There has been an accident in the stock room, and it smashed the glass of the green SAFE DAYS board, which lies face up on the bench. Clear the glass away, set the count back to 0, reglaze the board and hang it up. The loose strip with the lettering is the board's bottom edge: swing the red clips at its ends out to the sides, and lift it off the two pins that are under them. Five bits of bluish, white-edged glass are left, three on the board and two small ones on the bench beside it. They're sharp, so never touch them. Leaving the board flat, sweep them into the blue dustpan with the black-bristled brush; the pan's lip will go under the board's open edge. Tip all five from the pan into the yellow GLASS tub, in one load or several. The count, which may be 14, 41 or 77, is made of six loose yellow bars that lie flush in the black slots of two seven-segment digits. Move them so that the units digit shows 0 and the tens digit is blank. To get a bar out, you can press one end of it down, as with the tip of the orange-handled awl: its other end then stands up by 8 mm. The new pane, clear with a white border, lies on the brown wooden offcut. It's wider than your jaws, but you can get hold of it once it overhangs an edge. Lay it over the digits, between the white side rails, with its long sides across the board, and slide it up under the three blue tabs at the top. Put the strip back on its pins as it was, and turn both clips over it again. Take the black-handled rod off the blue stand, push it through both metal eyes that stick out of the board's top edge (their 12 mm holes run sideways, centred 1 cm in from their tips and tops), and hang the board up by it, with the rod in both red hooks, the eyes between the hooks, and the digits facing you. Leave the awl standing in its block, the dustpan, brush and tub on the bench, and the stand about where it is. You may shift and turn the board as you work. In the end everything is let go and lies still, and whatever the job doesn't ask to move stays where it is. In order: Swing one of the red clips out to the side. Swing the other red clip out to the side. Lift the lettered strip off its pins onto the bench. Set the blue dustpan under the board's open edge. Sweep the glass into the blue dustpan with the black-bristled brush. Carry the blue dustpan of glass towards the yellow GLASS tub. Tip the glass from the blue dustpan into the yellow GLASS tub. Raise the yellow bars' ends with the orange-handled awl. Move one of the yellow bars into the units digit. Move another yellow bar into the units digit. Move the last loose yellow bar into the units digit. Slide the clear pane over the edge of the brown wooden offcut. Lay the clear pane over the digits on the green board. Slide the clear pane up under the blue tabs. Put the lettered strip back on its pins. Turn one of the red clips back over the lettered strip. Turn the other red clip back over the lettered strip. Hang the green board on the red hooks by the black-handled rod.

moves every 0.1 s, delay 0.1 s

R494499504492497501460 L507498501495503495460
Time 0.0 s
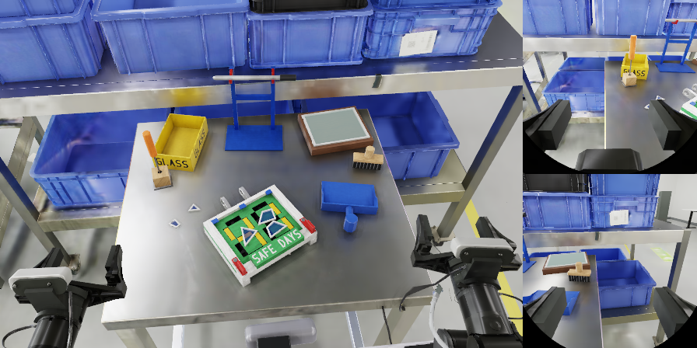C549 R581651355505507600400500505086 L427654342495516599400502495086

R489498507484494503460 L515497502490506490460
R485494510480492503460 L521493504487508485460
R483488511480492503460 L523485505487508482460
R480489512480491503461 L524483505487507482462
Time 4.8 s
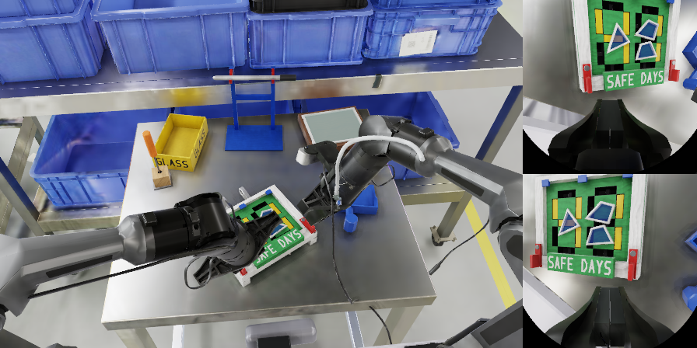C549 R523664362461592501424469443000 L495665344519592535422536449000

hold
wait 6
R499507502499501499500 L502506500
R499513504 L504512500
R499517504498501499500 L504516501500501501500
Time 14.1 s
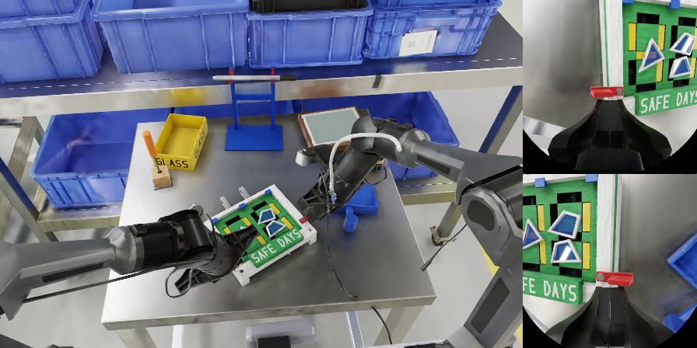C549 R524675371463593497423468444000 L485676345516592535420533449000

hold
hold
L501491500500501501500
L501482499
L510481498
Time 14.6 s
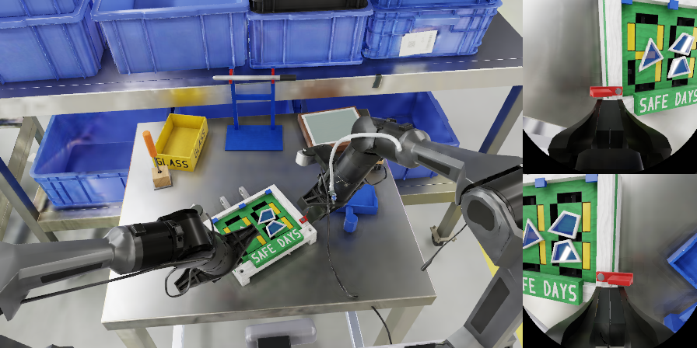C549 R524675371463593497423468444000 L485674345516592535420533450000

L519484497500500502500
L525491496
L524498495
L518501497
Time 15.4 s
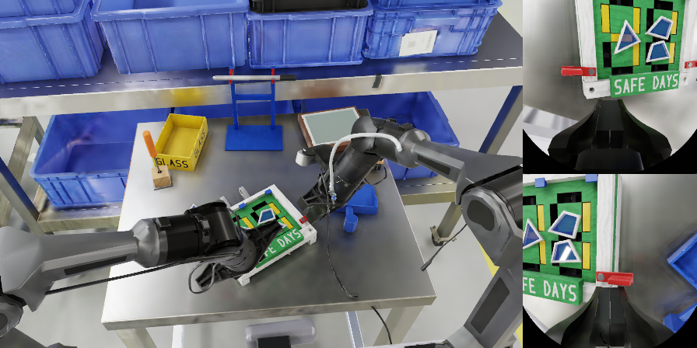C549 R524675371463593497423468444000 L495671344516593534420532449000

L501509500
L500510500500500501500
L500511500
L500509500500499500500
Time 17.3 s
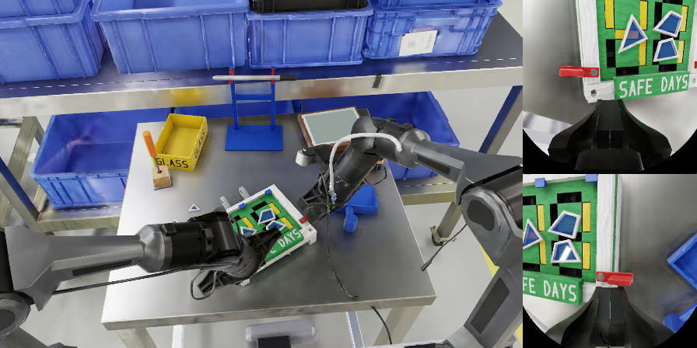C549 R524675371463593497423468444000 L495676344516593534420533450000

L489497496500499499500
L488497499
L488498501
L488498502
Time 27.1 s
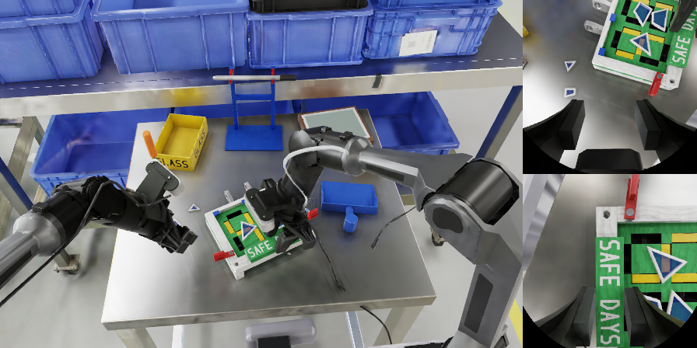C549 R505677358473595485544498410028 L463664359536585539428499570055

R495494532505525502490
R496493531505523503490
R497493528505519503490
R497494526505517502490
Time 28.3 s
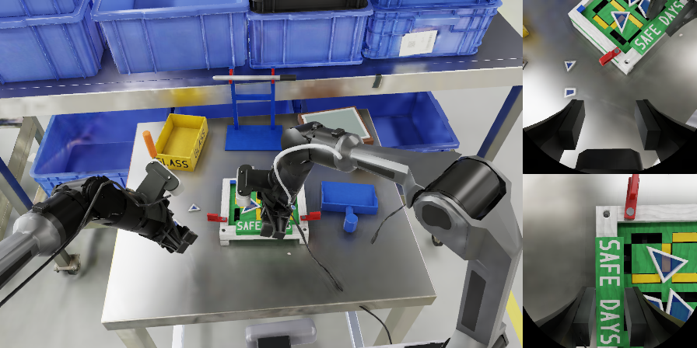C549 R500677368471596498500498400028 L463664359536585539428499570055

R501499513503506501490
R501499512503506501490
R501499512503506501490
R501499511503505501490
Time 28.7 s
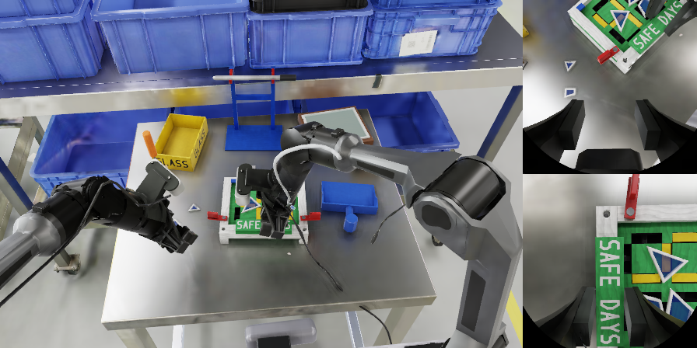C549 R500677368471596499497498400028 L463664359536585539428499570055

R501499509502503501490
R501499507
R501499506
R501499506
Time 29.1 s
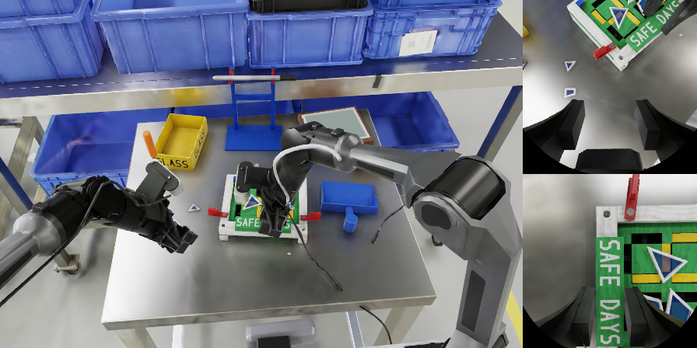C549 R500677369470596500493498400028 L463664359536585539428499570055

R501499505
R501499504
R501499504
R501499503
R501499503
R501499502
R501499502
R499491497500498501490
R497482491498498501490
R497477489498498501490
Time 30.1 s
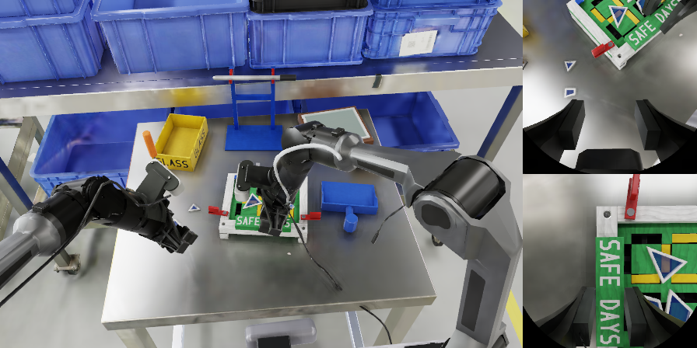C549 R500676370470595501493499400028 L463664359536585539428499570055

R498472486
R502472472498497500490
R505471459498497500490
R506476455497496499490
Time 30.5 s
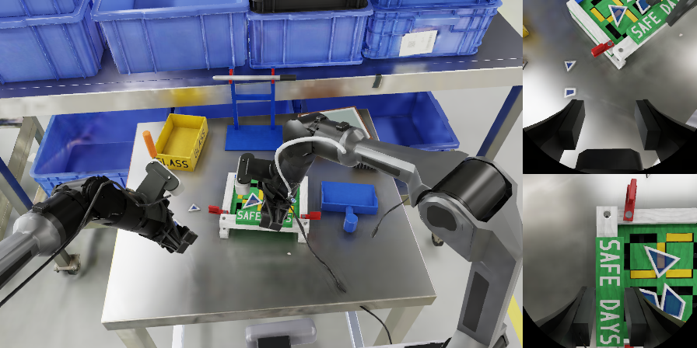C549 R501670368470595502491499400028 L463664359536585539428499570055

R517487459498495500490
R529495467499495501490
R537499473500494502490
R538499476501494503490
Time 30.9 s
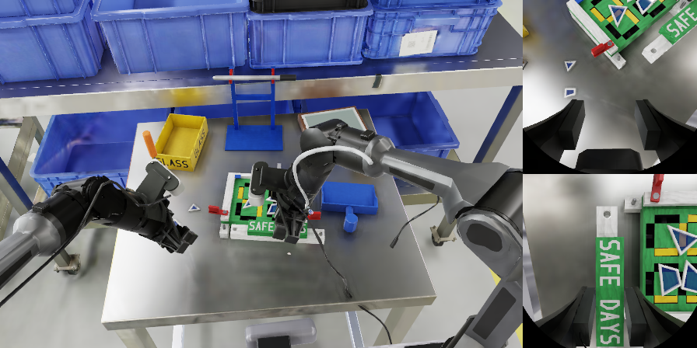C549 R511668360470595501492499400028 L463664359536585539428499570055

R536500475500493503490
R535501474500493502490
R523501478499494502490
R523501477498493502490
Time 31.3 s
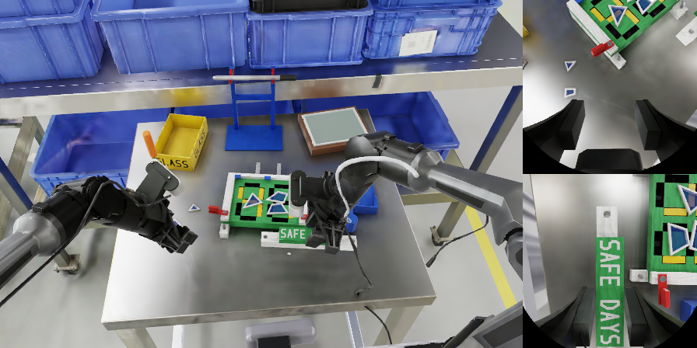C549 R523668356468595503496502400028 L463664359536585539428499570055

R527502474497493503490
R532503470496492503490
R524503471495492502490
R524503470495492503490
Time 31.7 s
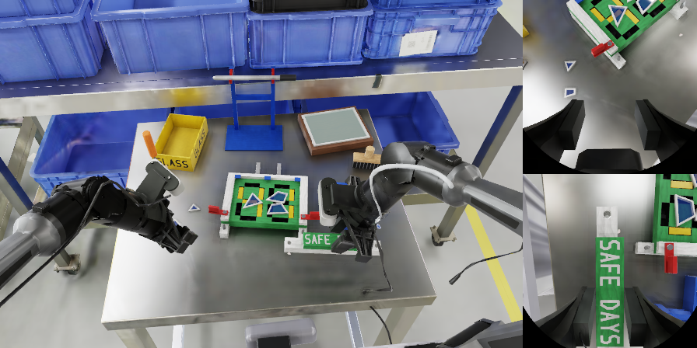C549 R535668352466594505499505400028 L463664359536585539428499570055

R527504470495492505490
R528505469494491505490
R519514473492492502490
R510520477489493500490
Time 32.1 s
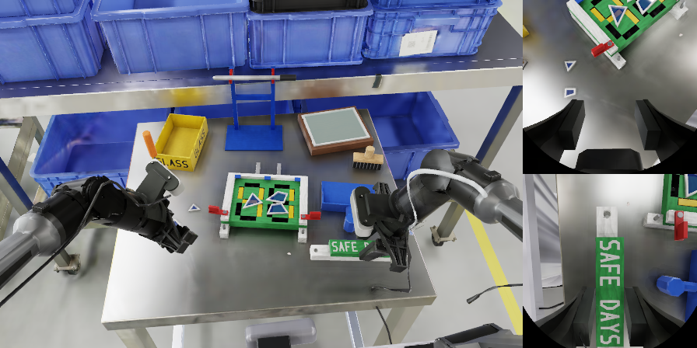C549 R546669350464593506502507400028 L463664359536585539428499570055

R504523481488495499490
R499518483489495499490
R498517486491495498490
R497516488493496498490
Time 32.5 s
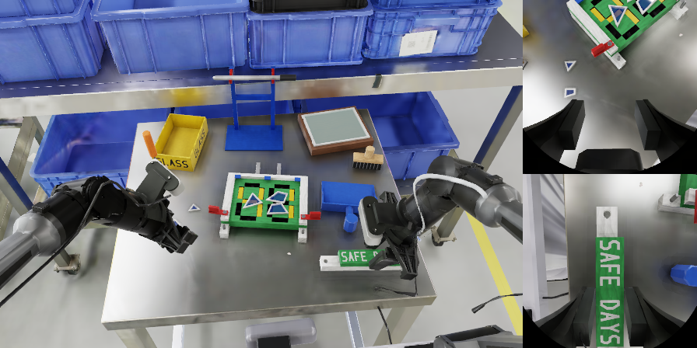C549 R549673348466594502503503400028 L463664359536585539428499570055

R496517488493496498490
R495516488492496498490
R495515487492496499490
R495514487493496500490
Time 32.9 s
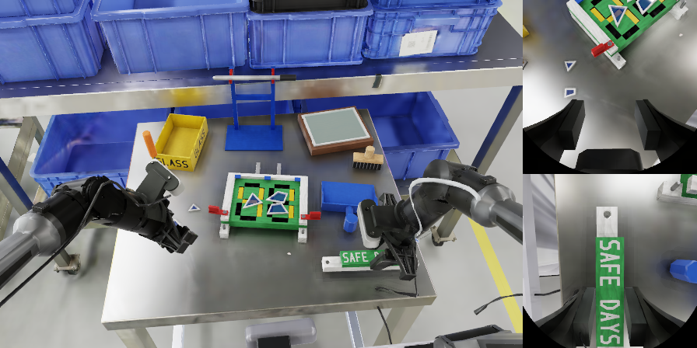C549 R551676350469595504503505400028 L463664359536585539428499570055

R494514487494496500490
R494514487494495500490
R494511486493495501490
R493509485492495501490
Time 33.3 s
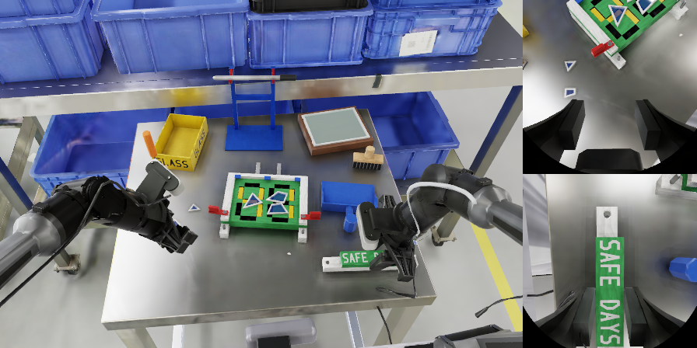C549 R551679351470595506503507400028 L463664359536585539428499570055

R493507484492495501490
R492507483492496501490
R492507483492496501490
R492507483492496501490
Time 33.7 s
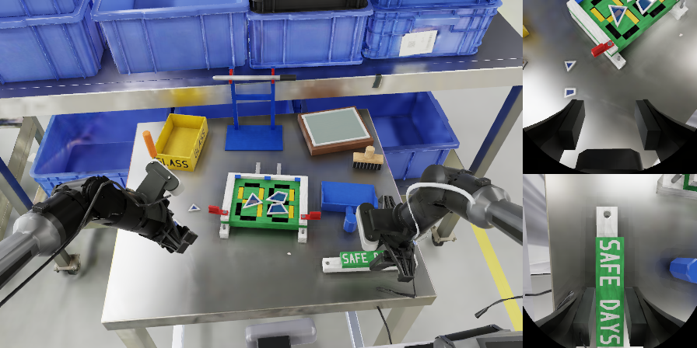C549 R551679351470595505504507400028 L463664359536585539428499570055

R494505487493497501490
R496503490495498501490
R497501493497498501490
R498500495
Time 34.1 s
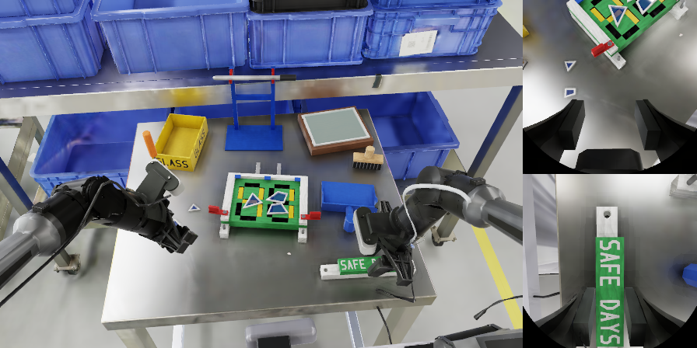C549 R550681348470595500506502400028 L463664359536585539428499570055

R499500497
hold
hold
hold
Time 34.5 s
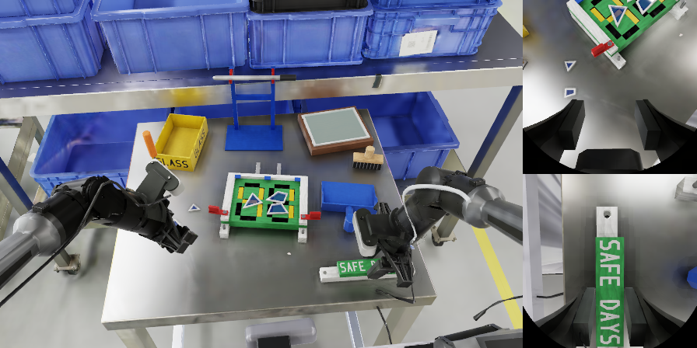C549 R550681347470595499507501400028 L463664359536585539428499570055

R500500500500500500519
R500500500500500500519
R500500500500500500514
hold
hold
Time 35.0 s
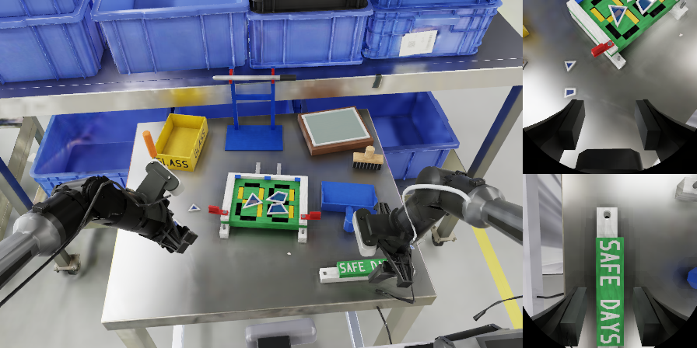C549 R549681347470595499507501400045 L463664359536585539428499570055

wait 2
R501484508505502501500
R501469516511503503500
R502458520513504505505
R504454520513505506505
R507464528510509507500
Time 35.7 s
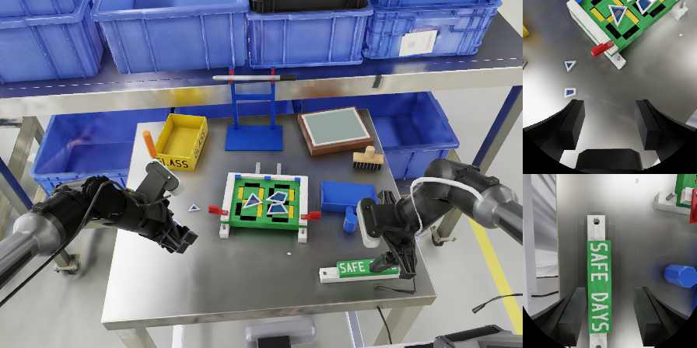C549 R550673351466594507505509401048 L463664359536585539428499570055

R510475537507514507500
R510483540506515506500
R512487543505517507500
R513488547505519507500
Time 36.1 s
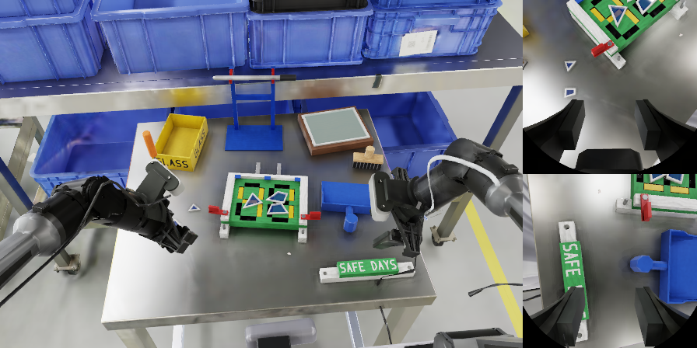C549 R552665359461591516493514401049 L463664359536585539428499570055

R513488546506519507500
R514486547506519507500
R515485549506520508500
R514484547506519507500
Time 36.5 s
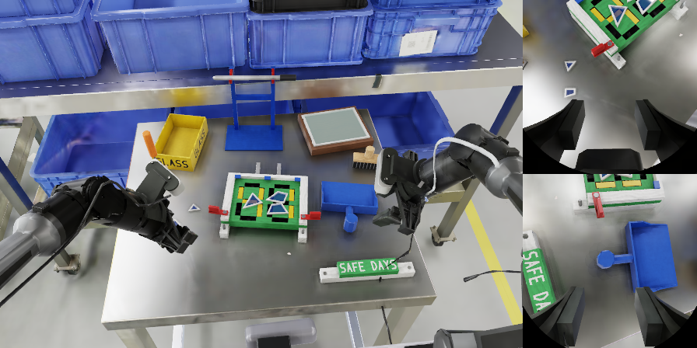C549 R555664373458587525473514405049 L463664359536585539428499570055

R515483548507520507500
R516481549508521508500
R516481546508520508500
R516479547508520508500
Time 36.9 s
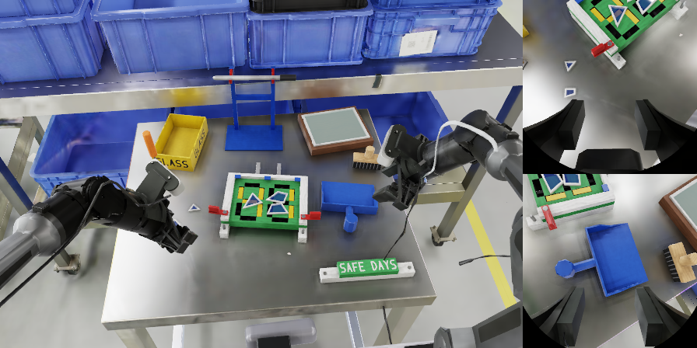C549 R558662384458584533457513411049 L463664359536585539428499570055

R517478549508521508500
R517477547508520507500
R518475548509520507500
R519473549510521507500
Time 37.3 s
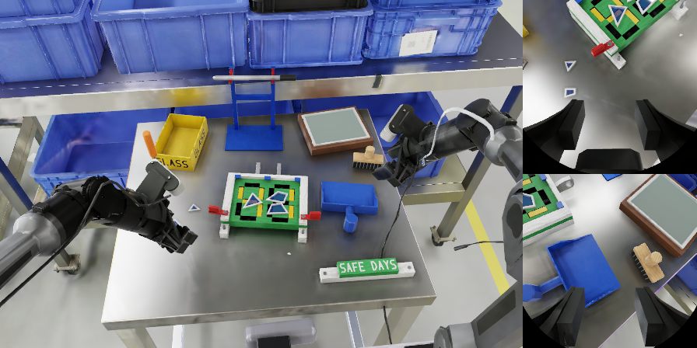C549 R561660396459581542441511420049 L463664359536585539428499570055

R518472546510520507500
R517473547510522508500
R515474548510522509500
R512475538510518507500
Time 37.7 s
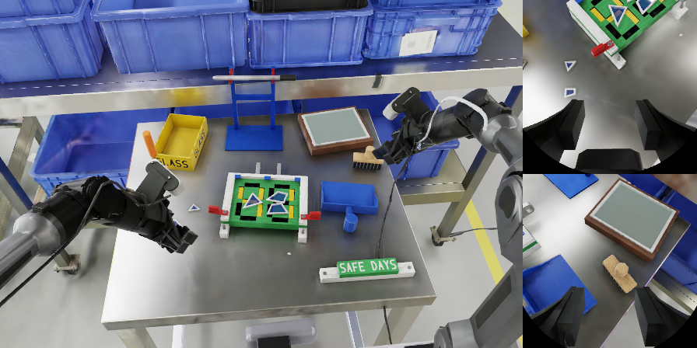C549 R564659409461577551426507433049 L463664359536585539428499570055

R505485525508510504500
R500492515506505502500
R499495511505502500500
R501491510506502500500
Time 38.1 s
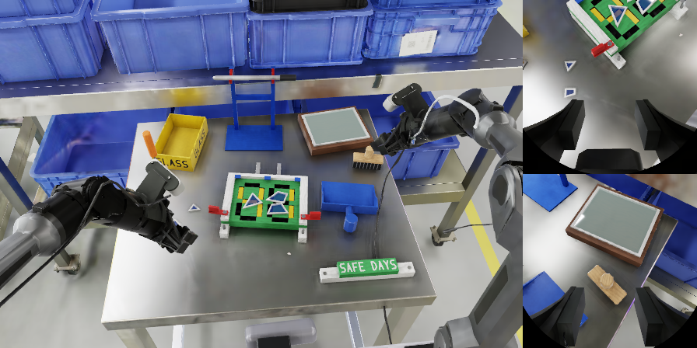C549 R564662414462576553420503439049 L463664359536585539428499570055

R501490509506502499500
R501489508506502499500
R501489508506503499500
R501488508506503500500
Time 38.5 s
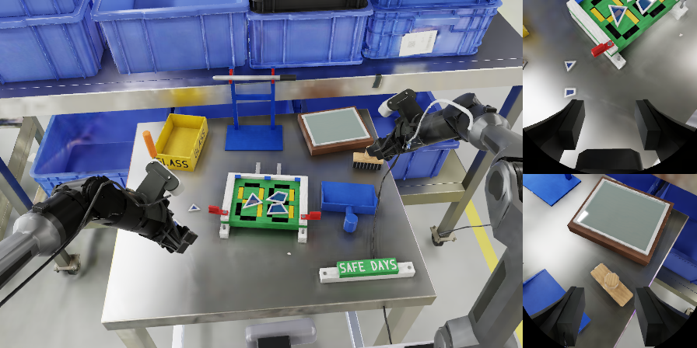C549 R563666414461577551422501438049 L463664359536585539428499570055

R501488508506502500500
R501488508506502500500
R501488508506502499500
R502486508507502499500
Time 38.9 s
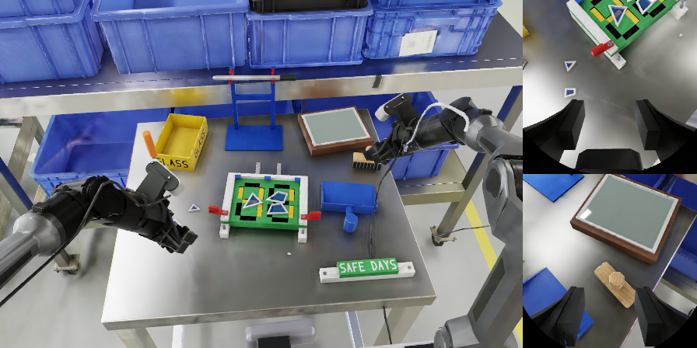C549 R562669414460577549422499437049 L463664359536585539428499570055

R504483509507503499500
R504481509507503499500
R504480509507503499500
R504479509507503499500
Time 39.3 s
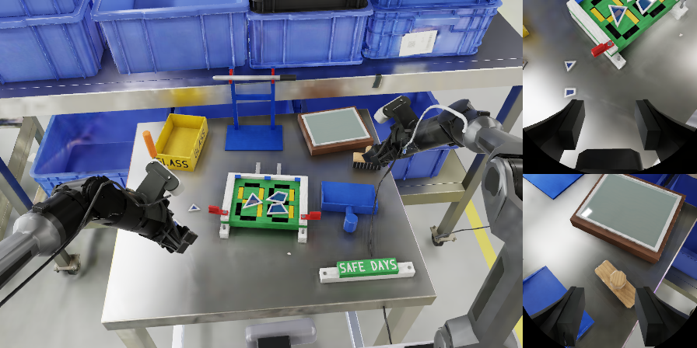C549 R561670414460578549423499437049 L463664359536585539428499570055

R505479509507503499500
R504480508507503500500
R502483506506502500500
R501488504504501500500
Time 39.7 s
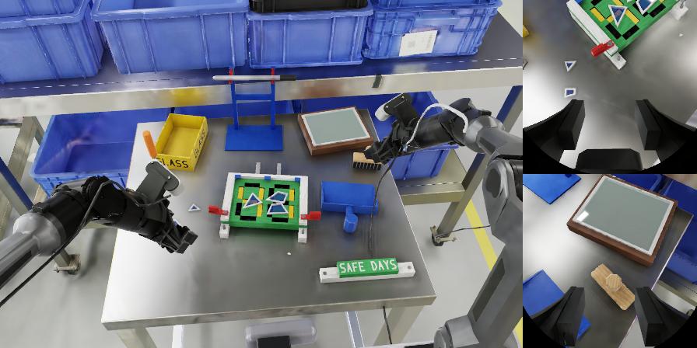C549 R562668415461576552421502438049 L463664359536585539428499570055

R501494502
R500497501
hold
hold
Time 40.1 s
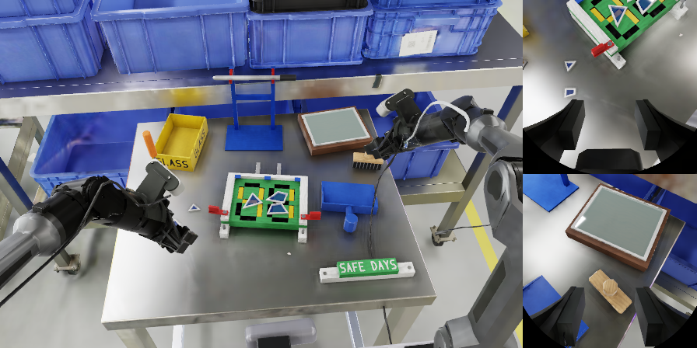C549 R562665416461574554421503439049 L463664359536585539428499570055

hold
hold
R499509502499500500500 L512498502502501499485
R497518505497500500500 L524496505504502499485
R497522506497500500500 L535494506504502499492
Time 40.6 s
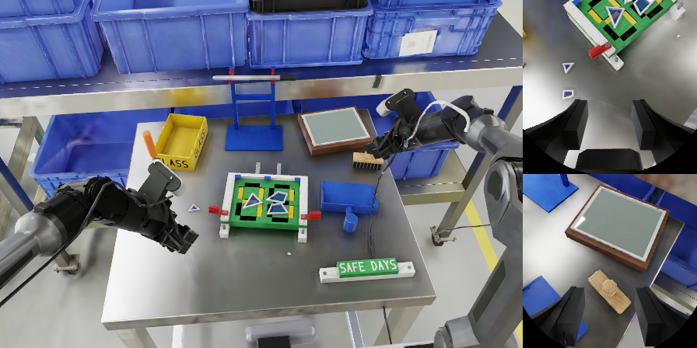C549 R562666416461574554421504439049 L465664359537584539429499571045

R496523505496500500500 L539492508504501499500
R497520504497500500500 L539490509505501498500
R497517505 L540489509505501497500
R498516505498501501500 L541488509506501497500
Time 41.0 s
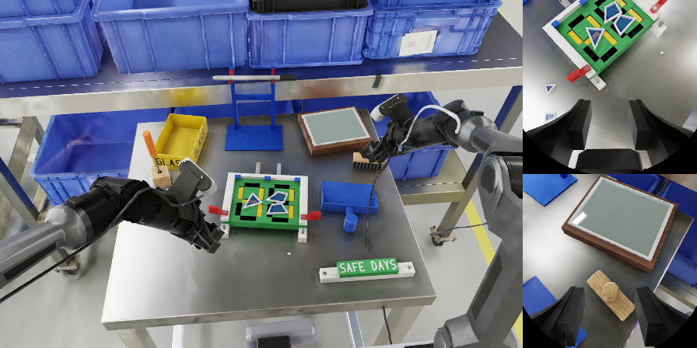C549 R561671418461576552421503438049 L479664360539583539432498573040

R498515506 L543487509506501497500
R498512504 L530488509506501498500
R499508502 L531486509506501497500
R499506500 L535484508506501497500
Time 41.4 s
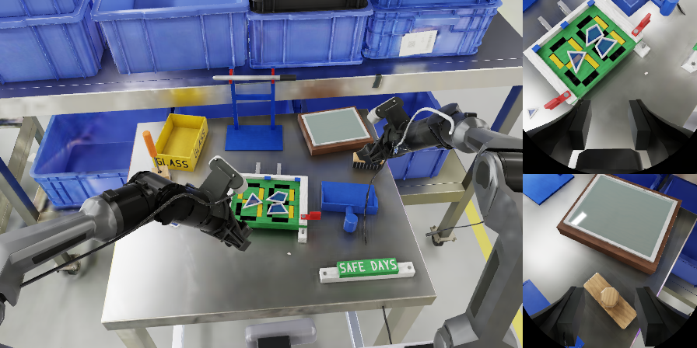C549 R560674420461576552421502439049 L490664361541582539433498574040

R499505499 L542482508506502496500
R499505499 L531483509506502496500
R500505499 L531482509507502496500
R500505499 L536480508507502496500
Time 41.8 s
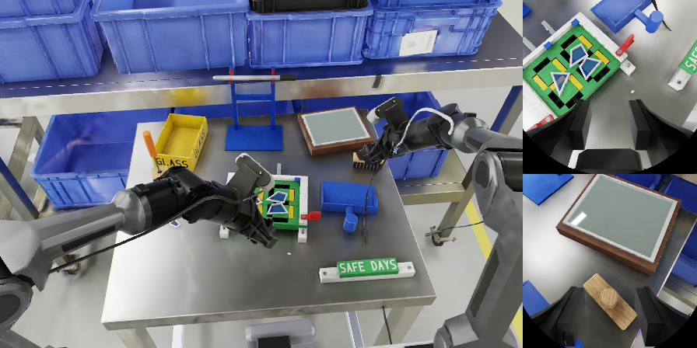C549 R560674420461576552421502439049 L502663362543582539434499575040

R500503499 L543478507507502496500
L544476508507502495500
L544476507507502496500
L541476506506502496500
